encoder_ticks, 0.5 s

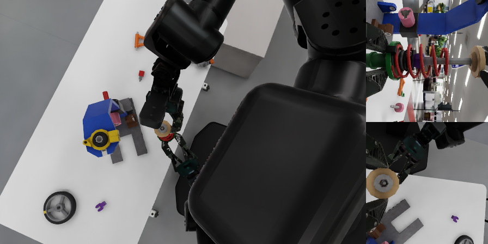R joints -64 -59 75 -145 -46 65 28, 258 -56 268, -5 46 -89, 100 9 -1, 52. L joints 4 15 -64 -51 -2 -58 31, 254 -56 112, 82 -57 2, -57 -82 2, 26. Camera 161 16 958, 7 -16 -98, -93 -38 0
1322,1380,2905,393,1522,2793,2366,52,2093,2220,1321,1467,2030,1390,2403,26

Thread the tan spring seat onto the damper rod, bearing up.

1327,1381,2913,396,1533,2785,2366,11,2093,2220,1321,1468,2030,1391,2403,0
